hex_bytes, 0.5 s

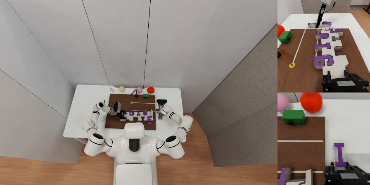R 236 1433 565, 1 93 37, 100 0 -4, 38. L -114 1395 490, 65 76 2, 2 1 -100, 44. Camera 1452, 1 88 48, 100 -1 0

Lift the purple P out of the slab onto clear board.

8D46FF5548087987C86798008008008008008004AA
